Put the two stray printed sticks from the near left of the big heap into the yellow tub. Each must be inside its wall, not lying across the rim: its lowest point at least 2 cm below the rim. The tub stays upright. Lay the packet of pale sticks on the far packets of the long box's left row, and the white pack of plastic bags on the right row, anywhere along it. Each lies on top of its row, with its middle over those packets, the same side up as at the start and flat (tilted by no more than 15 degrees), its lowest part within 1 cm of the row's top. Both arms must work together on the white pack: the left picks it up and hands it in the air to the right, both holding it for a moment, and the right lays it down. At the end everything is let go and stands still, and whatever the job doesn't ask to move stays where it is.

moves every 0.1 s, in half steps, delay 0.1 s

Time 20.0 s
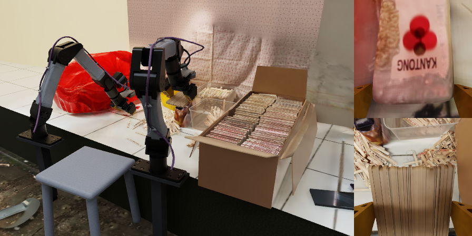C523 R509598545527591533580498440085 L433655642536584542577499436093

R574428478496486505490
R567460484492484507490
R557478487493482508490
R533478493498482505490
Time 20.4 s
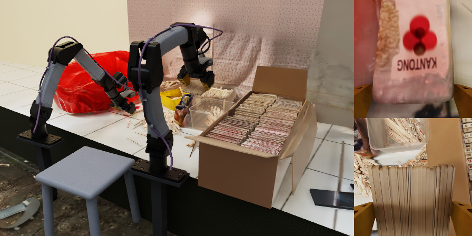C523 R525591542526592528579496439085 L433655642536584542577499436093

R539478497502484504490
R546482497504488503490
R566484500504490503490
R548486501504492503490
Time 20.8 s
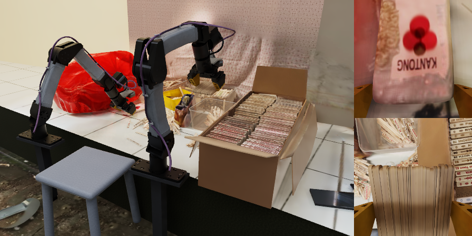C523 R535591540524593526579496439085 L433655642536584542577499436093

R549482505505490502490
R556480506506490499490
R572480506506492499490
R553484505504492500490
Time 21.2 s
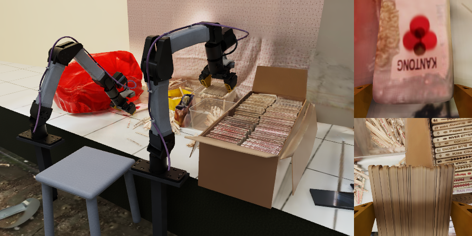C523 R547592539524594525579496439085 L433655642536584542577499436093

R553484505505492502490
R557482505507492501490
R572482506507492501490
R551486502505494502490
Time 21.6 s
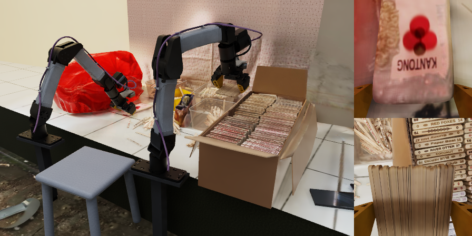C523 R559593539524594525578496438085 L433655642536584542577499436093

R546496505504492503490
R548500504502492504490
R560502506504494503490
R549502503505496504490
